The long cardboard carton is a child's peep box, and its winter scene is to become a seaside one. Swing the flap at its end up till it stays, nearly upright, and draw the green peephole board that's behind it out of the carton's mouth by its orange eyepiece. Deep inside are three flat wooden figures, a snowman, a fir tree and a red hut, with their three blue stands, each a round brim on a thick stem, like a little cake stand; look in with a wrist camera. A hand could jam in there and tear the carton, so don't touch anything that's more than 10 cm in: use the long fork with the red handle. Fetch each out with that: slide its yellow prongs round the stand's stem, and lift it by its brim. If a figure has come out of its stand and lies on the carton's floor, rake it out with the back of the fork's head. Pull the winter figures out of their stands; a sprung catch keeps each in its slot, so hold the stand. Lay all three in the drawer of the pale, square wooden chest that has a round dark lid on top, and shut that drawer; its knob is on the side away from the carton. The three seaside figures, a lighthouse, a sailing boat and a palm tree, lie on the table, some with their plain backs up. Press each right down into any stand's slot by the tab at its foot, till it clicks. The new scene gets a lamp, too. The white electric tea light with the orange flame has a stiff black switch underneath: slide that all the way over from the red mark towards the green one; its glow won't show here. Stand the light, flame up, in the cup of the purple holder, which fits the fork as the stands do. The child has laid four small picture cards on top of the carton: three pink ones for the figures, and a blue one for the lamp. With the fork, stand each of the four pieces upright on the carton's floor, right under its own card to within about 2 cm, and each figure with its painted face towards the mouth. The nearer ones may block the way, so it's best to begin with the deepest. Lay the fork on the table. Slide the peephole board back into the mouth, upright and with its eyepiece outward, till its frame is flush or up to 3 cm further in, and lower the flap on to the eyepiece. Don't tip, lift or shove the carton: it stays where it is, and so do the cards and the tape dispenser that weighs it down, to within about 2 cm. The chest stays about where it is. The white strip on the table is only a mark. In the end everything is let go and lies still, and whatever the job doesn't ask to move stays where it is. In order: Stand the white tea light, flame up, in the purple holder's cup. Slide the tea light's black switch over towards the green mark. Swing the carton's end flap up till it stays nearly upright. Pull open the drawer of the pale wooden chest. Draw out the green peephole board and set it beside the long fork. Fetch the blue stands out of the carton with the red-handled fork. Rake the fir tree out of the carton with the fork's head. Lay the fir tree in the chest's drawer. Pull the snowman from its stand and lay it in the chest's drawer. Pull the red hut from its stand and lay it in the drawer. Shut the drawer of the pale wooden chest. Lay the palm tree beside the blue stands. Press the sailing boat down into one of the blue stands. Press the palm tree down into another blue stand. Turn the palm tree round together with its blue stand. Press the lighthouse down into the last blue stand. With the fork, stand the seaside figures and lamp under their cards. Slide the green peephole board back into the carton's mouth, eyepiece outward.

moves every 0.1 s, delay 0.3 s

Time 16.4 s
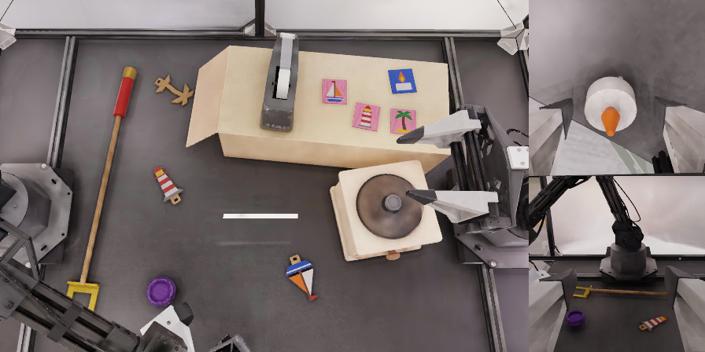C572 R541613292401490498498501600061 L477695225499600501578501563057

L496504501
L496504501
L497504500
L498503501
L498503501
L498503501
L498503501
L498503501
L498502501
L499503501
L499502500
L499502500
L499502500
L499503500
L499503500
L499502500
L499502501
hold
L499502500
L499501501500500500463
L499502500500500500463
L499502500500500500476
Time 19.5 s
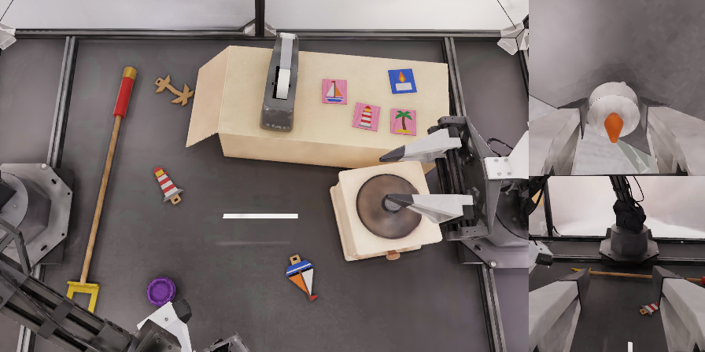C572 R535621290400500497497498600043 L476690227501600502583499556035

R460521488499503493500 L519478540500528479490
R458511494499502498500 L518478539501528478490
R472501499 L517478537503527477490
R486496502 L517479537505526476490
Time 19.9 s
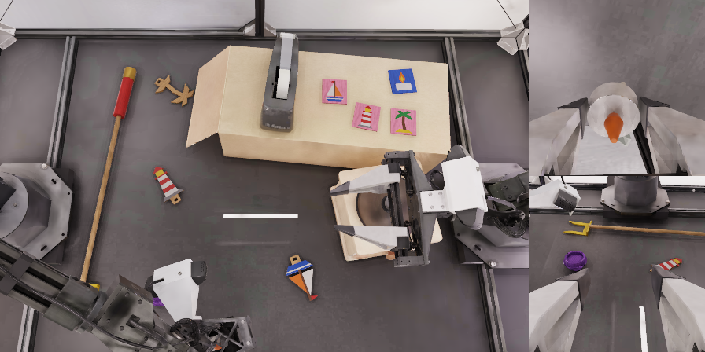C572 R522637283402519500499498600043 L481681239520598496595481524035

R495492501 L516480535507525475490
R498492501 L515480533508524474490
R498492501 L514480532511522473490
R499492501 L514479532512520473490
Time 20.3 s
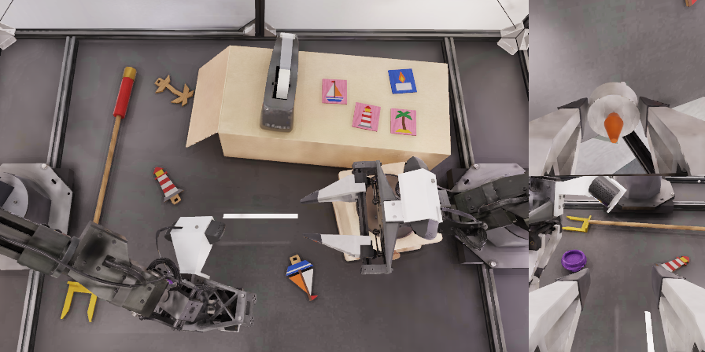C572 R514640282402521500500498600043 L487675251543590488589456489035

R498492501 L512479529515519473490
R499493501 L511480529516516472490
R499492502 L511479526518515472490
R499492501 L509479525521514471490
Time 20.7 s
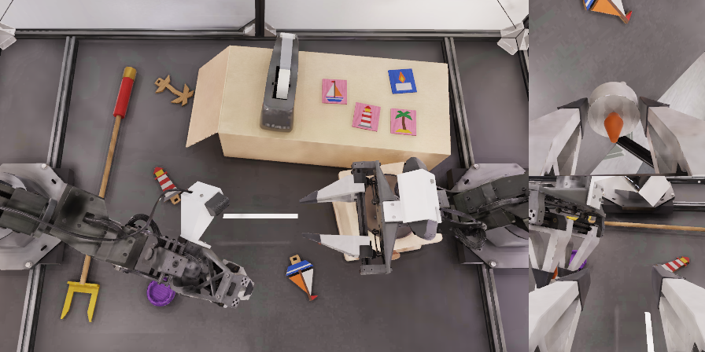C572 R514640282402521500500498600043 L491669261564575483565436459035

R498491501 L509477524523510471490
R499492501 L508476524523507471490
R499492501 L506476523523504472490
R499492501 L506476522524503472490
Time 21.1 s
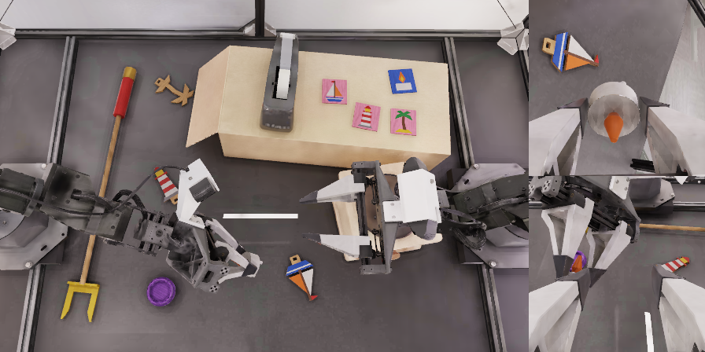C572 R514640282402521500500498600043 L495663269582554482530432433035

R499492501 L504476520526501473490
R499492501 L503479519527499474490
R499492501 L502480516527496475490
R499492501 L501480515527494475490
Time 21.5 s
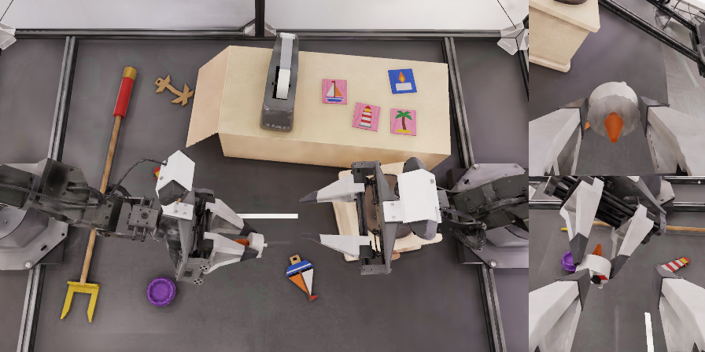C572 R514640282402521500500498600043 L497654276595528487503449414035

R499492501 L499479512527492475490
R499492502 L498480509527491476490
R499493501 L498488505518493485490
R500494501 L498496502508496493490
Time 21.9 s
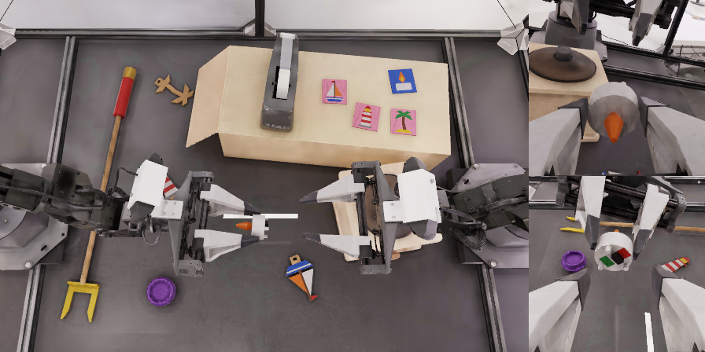C572 R514640282402521500500498600043 L498646281600500495495481402035

R499494501 L499501501502499498490
R499493501 L500503500
R500494501 L500503501
R500494501 L500503500
